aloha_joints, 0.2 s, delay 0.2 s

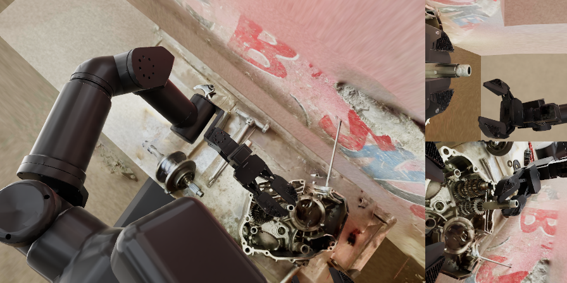R joints 5 -119 85 -133 -29 -47 -21, 159 -271 217, 57 59 -57, 72 -69 0, 81. L joints 104 157 39 -89 62 -53 -11, 252 -147 202, -17 -98 -2, -99 17 1, 20. Camera 179 36 1007, 13 9 -99, 56 -83 0
[1.811, 2.747, 0.689, -1.556, 1.076, -0.917, -0.197, 0.24, 0.088, -2.071, 1.484, -2.322, -0.506, -0.828, -0.370, 0.98]

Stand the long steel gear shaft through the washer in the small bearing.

[1.811, 2.748, 0.693, -1.559, 1.075, -0.925, -0.195, 0.00, 0.088, -2.071, 1.484, -2.322, -0.506, -0.828, -0.370, 0.97]
